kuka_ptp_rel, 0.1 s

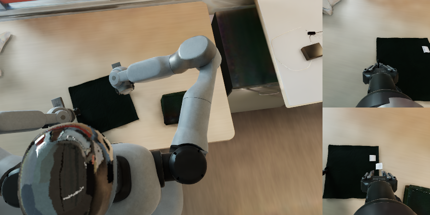R joints -155 -73 86 99 154 -13 53, 436 -14 55, 19 4 -98, 23 -97 0, 36. L joints 154 32 -64 -120 -133 -15 -48, 368 272 16, 38 8 -92, 22 -97 0, 9. Camera -25 -144 1197, 29 -4 -96, -13 -99 0

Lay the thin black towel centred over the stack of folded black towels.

R: PTP_REL {A1 -0.76, A2 -0.20, A3 -0.33, A4 -0.39, A5 -0.40, A6 0.69, A7 -0.20}
R: GRIP(35.7)
L: GRIP(0.0)
